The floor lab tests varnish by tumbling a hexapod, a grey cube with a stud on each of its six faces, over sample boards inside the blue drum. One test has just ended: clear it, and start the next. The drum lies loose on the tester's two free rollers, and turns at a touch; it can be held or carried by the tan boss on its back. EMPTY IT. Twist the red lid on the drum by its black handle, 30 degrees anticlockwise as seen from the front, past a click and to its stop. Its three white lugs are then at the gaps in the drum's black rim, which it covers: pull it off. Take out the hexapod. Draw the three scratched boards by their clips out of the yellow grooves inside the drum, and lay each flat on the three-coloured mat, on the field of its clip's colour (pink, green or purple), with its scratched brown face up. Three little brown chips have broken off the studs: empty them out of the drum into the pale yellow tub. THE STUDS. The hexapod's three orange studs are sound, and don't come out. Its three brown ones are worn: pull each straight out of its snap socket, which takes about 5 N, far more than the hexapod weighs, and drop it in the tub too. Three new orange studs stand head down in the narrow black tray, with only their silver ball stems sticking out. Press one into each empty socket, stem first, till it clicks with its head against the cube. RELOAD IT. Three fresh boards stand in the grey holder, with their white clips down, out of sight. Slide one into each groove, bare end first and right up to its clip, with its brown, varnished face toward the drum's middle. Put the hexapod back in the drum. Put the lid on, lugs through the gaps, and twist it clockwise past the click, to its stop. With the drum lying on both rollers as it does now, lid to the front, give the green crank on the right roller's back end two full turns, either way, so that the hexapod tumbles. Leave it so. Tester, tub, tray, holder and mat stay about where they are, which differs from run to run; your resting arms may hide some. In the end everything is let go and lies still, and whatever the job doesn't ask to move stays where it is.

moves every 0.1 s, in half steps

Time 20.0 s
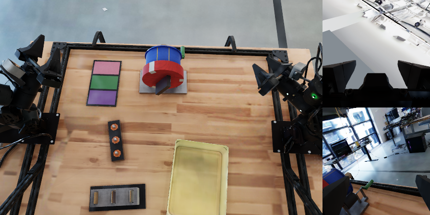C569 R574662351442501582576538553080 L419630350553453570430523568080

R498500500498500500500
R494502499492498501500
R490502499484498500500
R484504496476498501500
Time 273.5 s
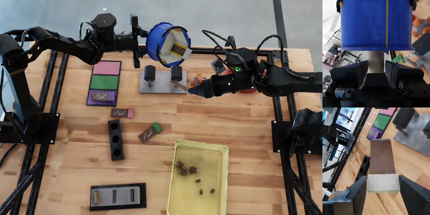C569 R517672331414550509549576544037 L492672381597517518497581441030

R489454511467520508490
R489454511467522508490
R489454509467522508490
R489456509467520508490
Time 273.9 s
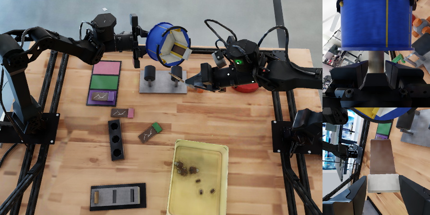C569 R514663333413548512550585517037 L492672381597517518497581441030

R489456509467520508490
R489454511469520508490
R489456509467520508490
R489456511467522508490
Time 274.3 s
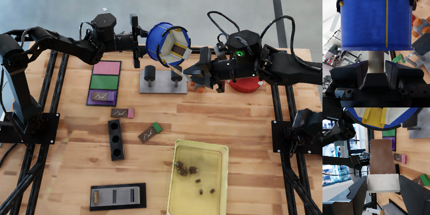C569 R512654335413546514546589491037 L492672381597517518497581441030

R488460513467520506490
R486462514469520506490
R486482514481512504490
R488498513494504503490
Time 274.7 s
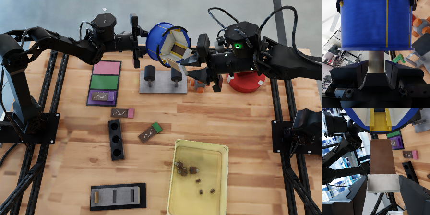C569 R509649337413546517540587471037 L492672381597517518497581441030

R490506513
R491502511500500500490
R493502509498502500490
R493500507
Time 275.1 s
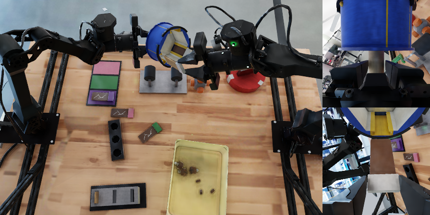C569 R508650339413546517540587470037 L492672381597517518497581441030

R495502507
R495502509
R495502507498500502490
R496498501
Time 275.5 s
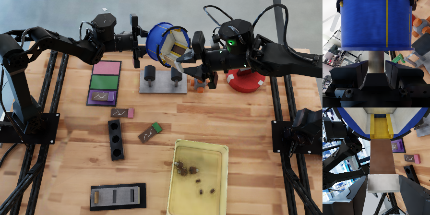C569 R507651341413546517540587469037 L492672381597517518497581441030

hold
hold
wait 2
R500502502
R499506504500498500490
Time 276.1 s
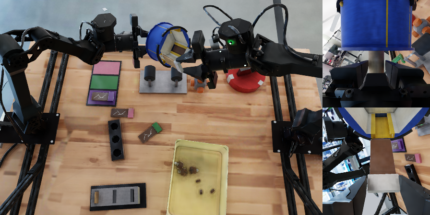C569 R506651341413546517539587469037 L492672381597517518497581441030

R500510502
R500510502500496500490
R498508504
R495506505
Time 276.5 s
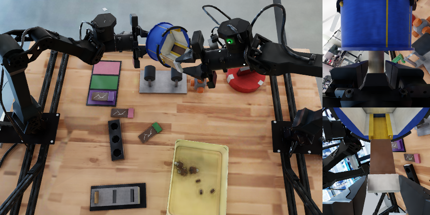C569 R506652342412545515540587469037 L492672381597517518497581441030

R493506505
R495504505
R495502505
R495504505
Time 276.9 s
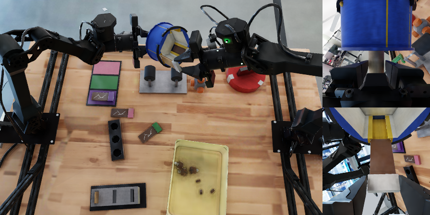C569 R505653343412546515540586469037 L492672381597517518497581441030

R493504505
R495504505
R495504505
R495502507
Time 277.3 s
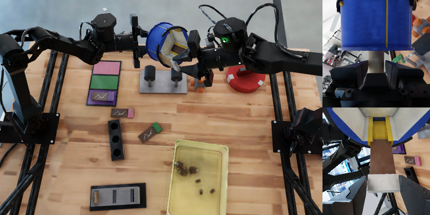C569 R504654344412546515540587469037 L492672381597517518497581441030

R495504507
R495504507
R495504507
R495506507
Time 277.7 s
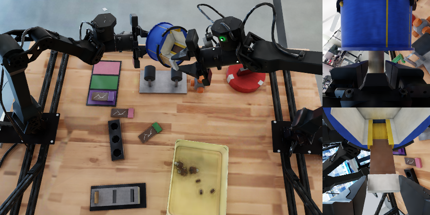C569 R503655345412546515540587469037 L492672381597517518497581441030

R495504507
R495504507
R495504507
R495506507
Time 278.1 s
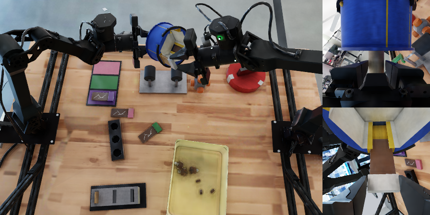C569 R502656347412546515540586469037 L492672381597517518497581441030

R493504507
R495504505
R495506505
R495504507
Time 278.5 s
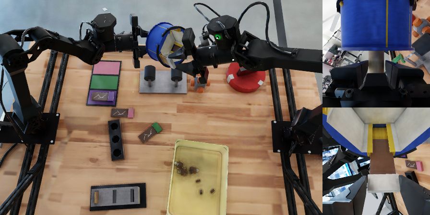C569 R501657348412546515540587469037 L492672381597517518497581441030

R493504507
R495504505
R495504505
R495506505
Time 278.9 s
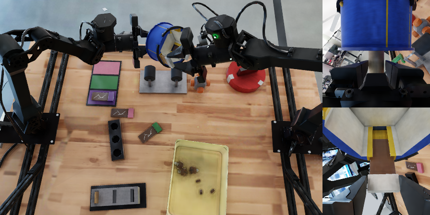C569 R500658349412546515540586469037 L492672381597517518497581441030

R493506507
R495504507
R495504505
R495506505
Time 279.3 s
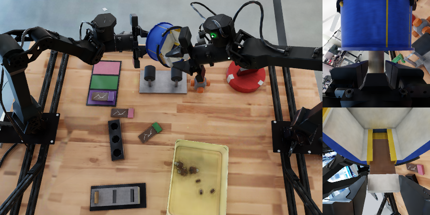C569 R499659351412546515540586469037 L492672381597517518497581441030

R495506507
R495506505
R495504505
R493504507
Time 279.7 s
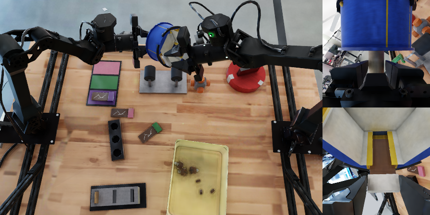C569 R498659352412546515540586469037 L492672381597517518497581441030

R495504507
R495502507
R495504505
R493504505
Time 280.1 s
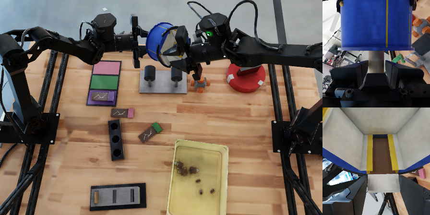C569 R497660353412546515540586469037 L492672381597517518497581441030

R493504507
R495504505
R498502504
hold
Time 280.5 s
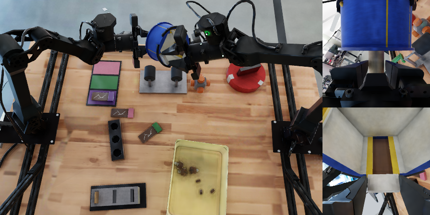C569 R496661354412546515540586469037 L492672382597517518497581441030

hold
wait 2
R500500500500500500515
R500500498500500500515
R500502498500500500514
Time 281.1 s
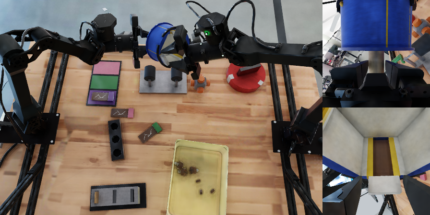C569 R496661354412546515540586469050 L493672381597517518497581441030

hold
hold
hold
hold
R519488478504498501500
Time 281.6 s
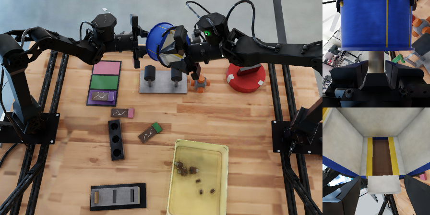C569 R497661353412545515540587469051 L492672381597517518497581441030

R536478458508496499500
R531482464506496499500
R501496458514492500500
R477508445524488499500
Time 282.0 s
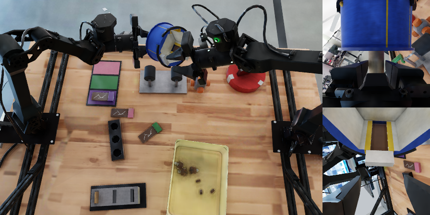C569 R500658345412545514541588479051 L492672381597517518497581441030

R478508455520490499500
R477510459520492501500
R470514450524488501500
R472516450522488499500
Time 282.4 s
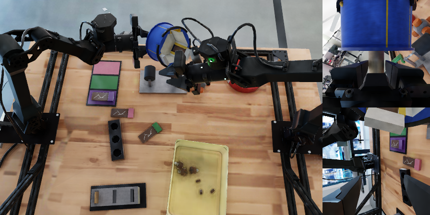C569 R494661335410542513542591497051 L492672381597517518497581441030

R472516454524490499500
R466516447526488499500
R470516452522490499500
R470514452522490499500
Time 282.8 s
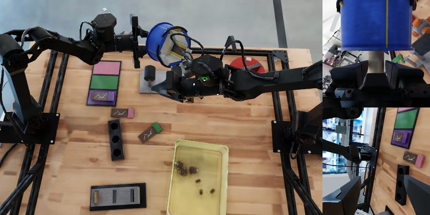C569 R488664325410541512543589515051 L492672381597517518497581441030

R467514445526488499500
R470510454524488501500
R470512454524488499500
R466514447526488499500
